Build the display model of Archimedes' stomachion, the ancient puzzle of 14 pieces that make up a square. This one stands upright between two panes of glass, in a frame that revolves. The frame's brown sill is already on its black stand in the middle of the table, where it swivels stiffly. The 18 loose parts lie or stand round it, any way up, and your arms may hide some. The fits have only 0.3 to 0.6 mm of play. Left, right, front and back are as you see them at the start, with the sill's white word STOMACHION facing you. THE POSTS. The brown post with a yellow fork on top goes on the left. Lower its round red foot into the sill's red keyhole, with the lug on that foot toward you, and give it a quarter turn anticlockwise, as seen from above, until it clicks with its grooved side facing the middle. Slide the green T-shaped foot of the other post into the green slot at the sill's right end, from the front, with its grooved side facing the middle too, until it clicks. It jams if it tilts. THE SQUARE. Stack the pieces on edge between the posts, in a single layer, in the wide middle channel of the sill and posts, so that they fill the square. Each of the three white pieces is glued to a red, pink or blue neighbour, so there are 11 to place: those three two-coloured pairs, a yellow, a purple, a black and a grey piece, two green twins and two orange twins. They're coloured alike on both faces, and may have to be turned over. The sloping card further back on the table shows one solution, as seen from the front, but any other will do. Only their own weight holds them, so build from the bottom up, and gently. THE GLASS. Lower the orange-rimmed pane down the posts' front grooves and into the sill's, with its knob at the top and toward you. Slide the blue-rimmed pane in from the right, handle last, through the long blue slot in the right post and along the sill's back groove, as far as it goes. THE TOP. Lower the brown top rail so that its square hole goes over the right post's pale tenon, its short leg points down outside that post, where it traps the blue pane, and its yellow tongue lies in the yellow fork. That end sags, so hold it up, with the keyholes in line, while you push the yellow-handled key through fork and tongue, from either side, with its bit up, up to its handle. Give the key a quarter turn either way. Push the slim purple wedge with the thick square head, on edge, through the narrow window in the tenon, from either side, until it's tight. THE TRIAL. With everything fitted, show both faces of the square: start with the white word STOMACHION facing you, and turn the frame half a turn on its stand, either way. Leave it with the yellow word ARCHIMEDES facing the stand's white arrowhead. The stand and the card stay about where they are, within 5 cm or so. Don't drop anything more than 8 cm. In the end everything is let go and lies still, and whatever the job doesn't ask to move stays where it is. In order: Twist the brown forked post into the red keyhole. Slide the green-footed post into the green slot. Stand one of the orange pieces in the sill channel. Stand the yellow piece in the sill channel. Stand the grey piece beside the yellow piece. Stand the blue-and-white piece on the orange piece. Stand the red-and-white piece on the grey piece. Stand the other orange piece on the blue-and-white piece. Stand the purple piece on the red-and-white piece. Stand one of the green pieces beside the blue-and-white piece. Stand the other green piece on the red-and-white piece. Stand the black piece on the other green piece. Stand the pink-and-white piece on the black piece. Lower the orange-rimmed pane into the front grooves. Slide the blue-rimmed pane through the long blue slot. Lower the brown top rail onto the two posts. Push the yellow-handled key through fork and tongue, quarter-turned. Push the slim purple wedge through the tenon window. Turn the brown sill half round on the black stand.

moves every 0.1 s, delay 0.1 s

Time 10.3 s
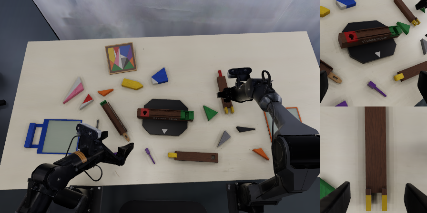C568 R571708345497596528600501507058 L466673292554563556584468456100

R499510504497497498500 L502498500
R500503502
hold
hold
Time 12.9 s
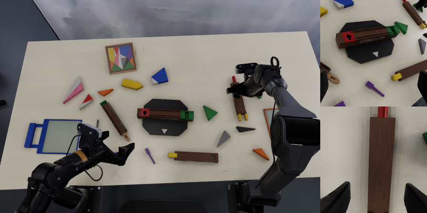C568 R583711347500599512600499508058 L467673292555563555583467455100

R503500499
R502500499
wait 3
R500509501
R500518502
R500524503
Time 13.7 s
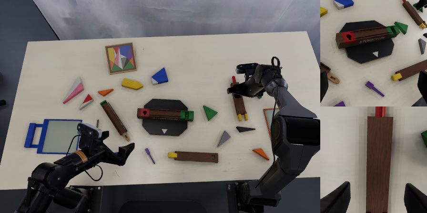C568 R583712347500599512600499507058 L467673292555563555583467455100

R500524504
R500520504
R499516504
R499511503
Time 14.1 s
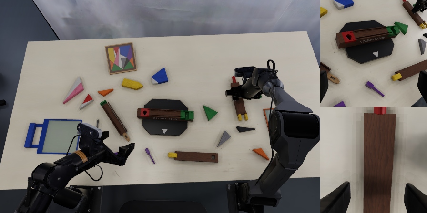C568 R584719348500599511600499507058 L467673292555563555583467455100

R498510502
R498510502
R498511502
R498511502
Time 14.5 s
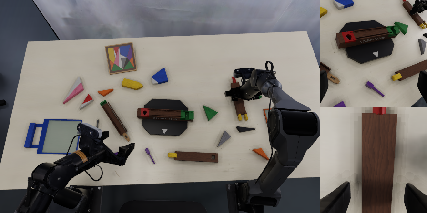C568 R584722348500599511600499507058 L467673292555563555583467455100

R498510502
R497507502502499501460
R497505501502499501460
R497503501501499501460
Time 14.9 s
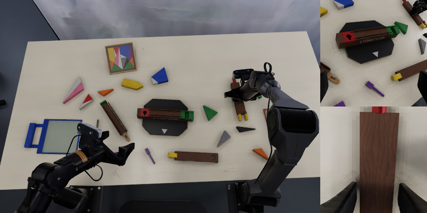C568 R584724349500599512600499508039 L467673292555563555583467455100

R498502501501500500467
R498502501501501500467
R498502501501501500467
R498502501
R498502501
R498502500
R499502501
R499502501
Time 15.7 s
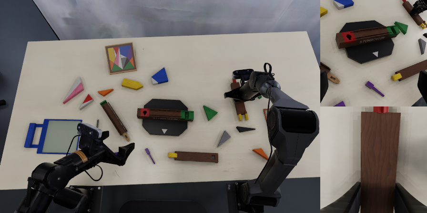C568 R584724349500599512600499509034 L467673292555563555583467455100

R499502500
R499502500
R499502500
R499493501 L495505502496494497500
R499484501 L490510504492488494500
R490479502501498502490 L484517506487480490482
R481474503502497503490 L480523506483475486482
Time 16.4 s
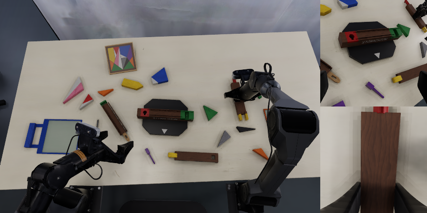C568 R584724349500599512600499508034 L465674293553564556585463462096

R467471505503495505490 L478525506482471483460
R455470506504494507490 L477524506482470482464
R442467504504492509490 L480521504483472482469
R434465502505490511490 L482518503486474483487
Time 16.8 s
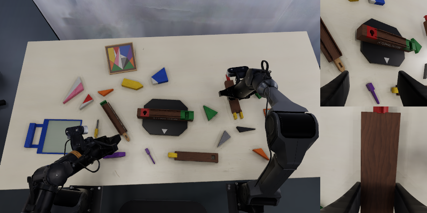C568 R574718349494599513599504513034 L458681296545566560583444498048

R429464498505489513490 L486516500488479485495
R426463495505488514490 L489514498490483488500
R426464490504488514490 L495509497494490492500
R425464487504487515490 L499506496497495495500
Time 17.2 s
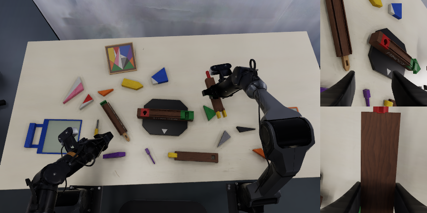C568 R552710347480597515596517525034 L453685297540566563572434523039

R425466482503487515490 L501503496498498497500
R425467479503486516490 L501502497
R426470475502486516490 L500502497
R427471471502485516490 L500502497
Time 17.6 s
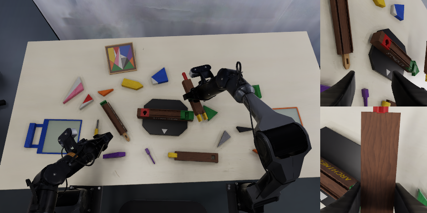C568 R528703340463592512587530538034 L453686297540566563569433527039

R428474467501485516490 L501502497
R429476463500485516490 L502502497
R431480459499486516490 L501501498
R433482457499486517490
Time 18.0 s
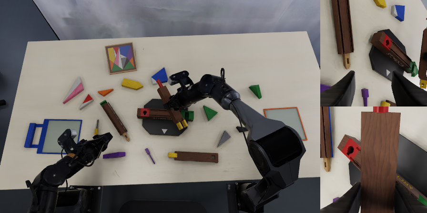C568 R506697329447585504574544550034 L452686297540566563568432528039

R435485455499487517490
R435487454500488516490
R438491451499489515490
R441495450498490514490
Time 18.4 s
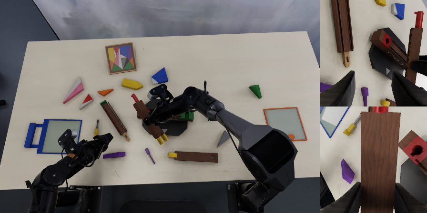C568 R485695313434575494558556559034 L453686296541566563568432528039

R449498452497491512490
R456500454497493511490
R466499461497495509490
R472499468498496507490
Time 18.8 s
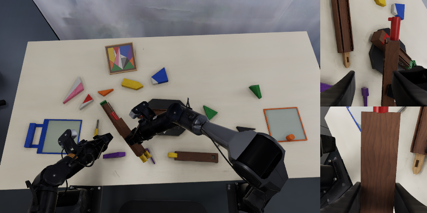C568 R470696297427567485546564562034 L453686296541566563568432527039

R482497481499497505490
R490496490500498503490
R496495497
R497495499
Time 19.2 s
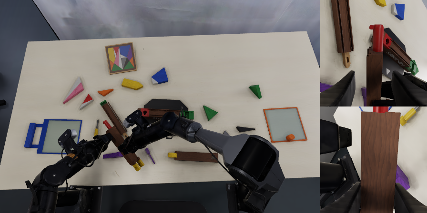C568 R465697291425564483542566562034 L453686296541566563568432527039

R497494498
R497494497
R497494498
R498495498
R498495498
R498495498
R499496499
R499497499
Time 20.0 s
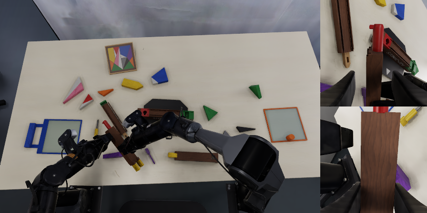C568 R465697291425564483542567562034 L453686296541566563568432527039

R500498500
R500498500
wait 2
L504504504
L507508508501500500500
L505507508
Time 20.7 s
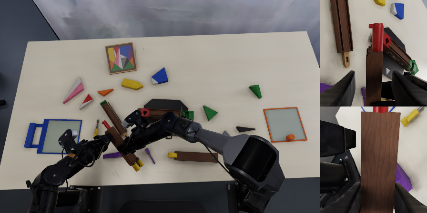C568 R464696291425563482541567562034 L453687297541566563569432526039

L503509510
L503509510
L504510510500499501500
L503508509
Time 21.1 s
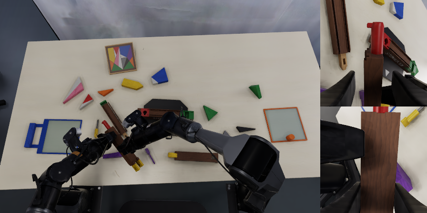C568 R464696291424563482541567562034 L455689299542565563568431526039

L502507508
L501508508
L502509508
L502509507
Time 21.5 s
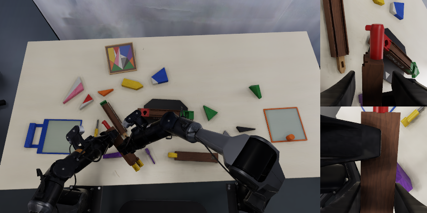C568 R464696291424563482541567562034 L457691301542565563568431526039

L500506505500499501461
L499504503500499501461
L498503502500499502476
L499503502500500501482
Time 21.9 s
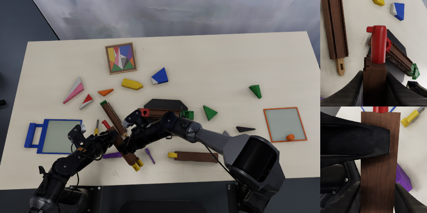C568 R464696291424563482541567562034 L457692302542565564568431526019

L499503501499499501482
L499503501499500501482
L499502501
L498502501
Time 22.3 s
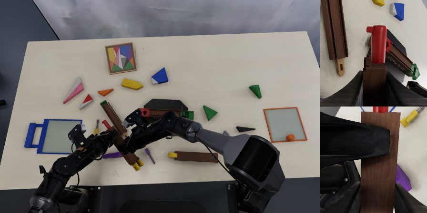C568 R465696291424563483541567562034 L457692302542565564568431526019

L499502500
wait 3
R500500499
R500500499500500500519
R500500500500500500519
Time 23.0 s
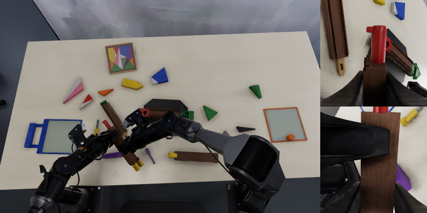C568 R465696291424563483542567561034 L457692302542565563568432526019

R500500500500500500516
L501497500
L501496501
L501497501
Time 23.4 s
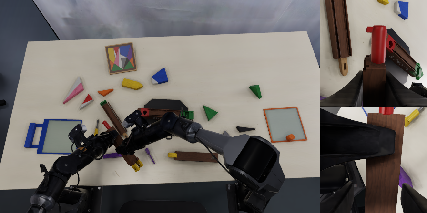C568 R464696291424563482541567562051 L457693302541567562569433527019

L501497501
R509495502 L501497500
R517490504 L501497500
R526485506 L501498500
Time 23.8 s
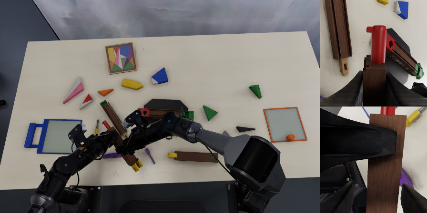C568 R465694291424562482541567562051 L457693302541567562569433526020

R531484506
R538496502499505491500 L489497509501492500490
R543507498499509484500 L478496518501485500490
R554515499501517479500 L460493529502475501490
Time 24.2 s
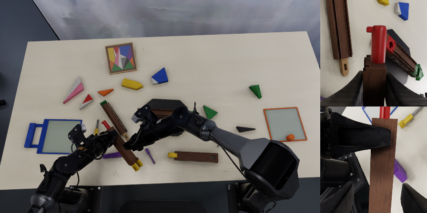C568 R474688292425564484543566561051 L456693303539567563568433529020

R562517504505523477500 L448490536503470502490
R564513514510528480500 L442489536503465499490
R562508521514531484500 L441491533502463495490
R547502529517531493500 L459500521496465486490
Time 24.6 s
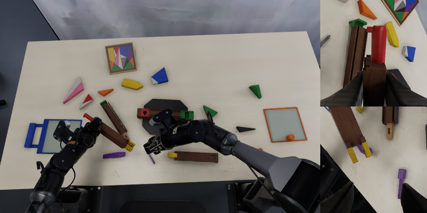C568 R493691293440580504570551551051 L440691312516565574554431549020

R534497534519529500500 L476509511492469479490
R509491534518523509500 L499517500487475472490
R490486531517517516500 L513521493484480469490
R465485517511507523500 L526522487482484466490
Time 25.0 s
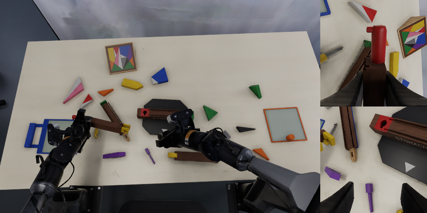C568 R502690302446576535583543535051 L433694315507570571518429568020

R454487506508501525500 L535522482480486464490
R460495498503497520500 L526516486486491475490
R461502488497493517500 L530514483484492475490
R457506479493488516500 L536514479482492473490
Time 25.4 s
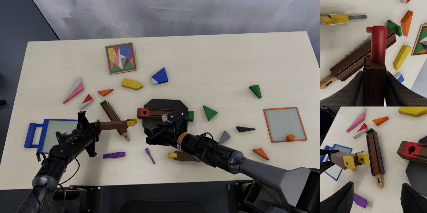C568 R490685304431558544572559536051 L440700312521576561483441579020

R459512484493489512500 L544513475478490467490
R462515493496492508500 L547511472476490465490
R476510499498496504500 L543507475477491468490
R487506500 L538503478478491471490
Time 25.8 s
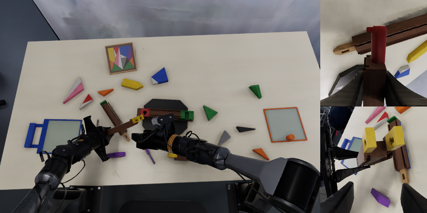C568 R479689300421552533562569538051 L452703306541576550458467585020

R494503500 L531501481482493477490
R496502500 L526500484484494480490
R496502500 L518501488490497487490
R496502499 L511501491493499493490
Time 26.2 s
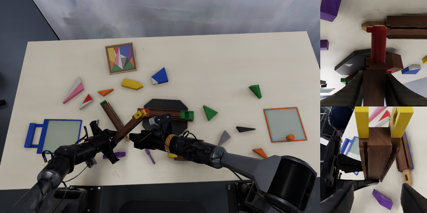C568 R477689300421552533561569538051 L461703302555572542445492583020

R497502499 L507502493496501496490
R498501499 L505502493497501498490
L505502494498502498490
L504502494498502498490
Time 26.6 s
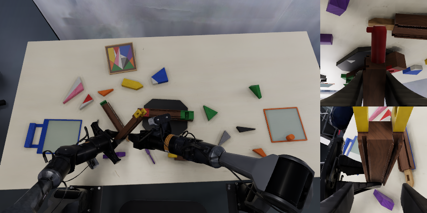C568 R476690300420551532560570538051 L462703301556571541444497583020

L504502495
L503501497
L501501498
hold
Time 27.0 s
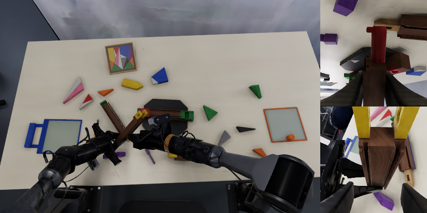C568 R476690300420551532560570538051 L463704300558571540444499583020

hold
hold
hold
hold
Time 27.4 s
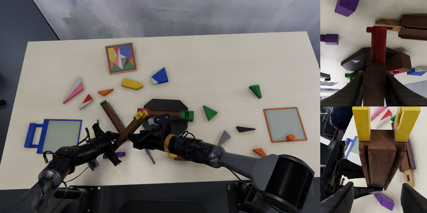C568 R476690300420551532560570538051 L463704300558571539445499583020

R494505502
R489509504
R490507504
R490506504
R490506504501500500500
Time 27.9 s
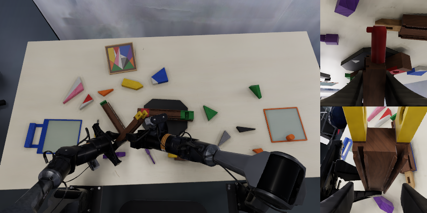C568 R474692301421552532561569539051 L463704300558571539445499583020

R490506504
R492505504
R493504503
R493504503
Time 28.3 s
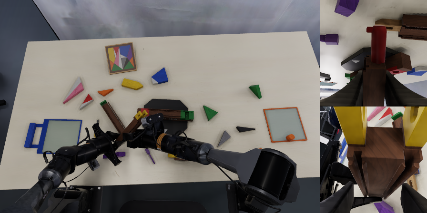C568 R471694302421552532561569540051 L463704300558571539445499583020

R493504503
R493503504
R494502503
R496501502500500501460
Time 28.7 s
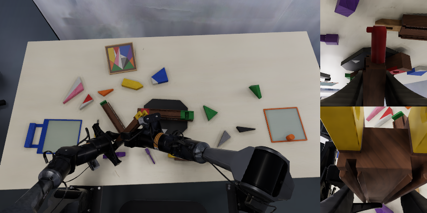C568 R468696303421552532561569540051 L463704300558571539445499583020

R499500501500500501460
R500500500500500501462
R500500500500500501467
R499499499500500501467
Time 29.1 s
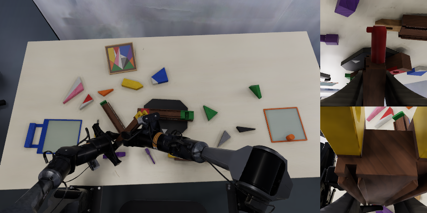C568 R468696303421552532561569540034 L463704300558571539445499583020

R500500499500500501467
R500500500
hold
hold
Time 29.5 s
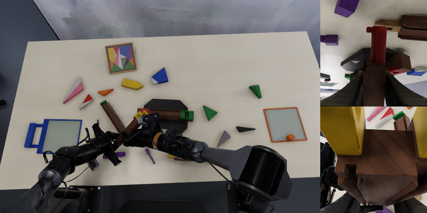C568 R468696303420551532560569540034 L463704300558571539445499583020

hold
L501499501500500500524
L501499501500500500524
L500499501500500500519
hold
